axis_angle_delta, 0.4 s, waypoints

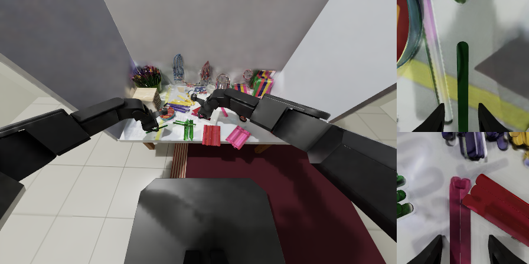R 640 5 15, 18 39 -90, 92 -38 2, 42. L 548 255 13, 7 -14 -99, -91 -41 -1, 31. Base. Camera 219 26 528, 51 0 -86, 0 -100 0

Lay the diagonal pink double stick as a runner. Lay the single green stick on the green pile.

right position: -0.3 0.1 -0.2; rotation: 0.18 0.45 0.88 0.9; gripper: 3.2
left position: -0.2 0.0 -0.2; rotation: -0.28 0.16 -0.95 0.1; gripper: 2.2
